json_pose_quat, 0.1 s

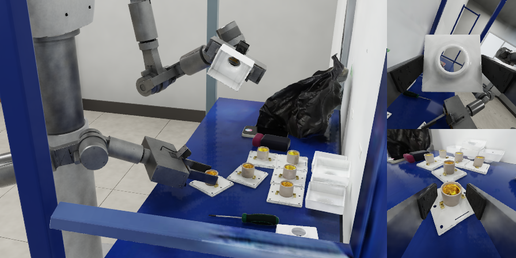R 417 9 34, 78 46 -42, 51 -86 1, 47. L 460 45 313, 9 -99 14, -89 -2 45, 86. Camera 635 -953 604, -24 88 -41, 97 26 0
{"right": {"position": [0.417, 0.009, 0.034], "rotation": [0.140, -0.812, -0.226, -0.521], "gripper": 0.047}, "left": {"position": [0.460, 0.045, 0.313], "rotation": [0.624, 0.577, -0.315, 0.423], "gripper": 0.086}}

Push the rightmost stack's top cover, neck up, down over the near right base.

{"right": {"position": [0.419, 0.010, 0.032], "rotation": [0.140, -0.811, -0.225, -0.521], "gripper": 0.019}, "left": {"position": [0.458, 0.044, 0.311], "rotation": [0.625, 0.578, -0.316, 0.420], "gripper": 0.070}}
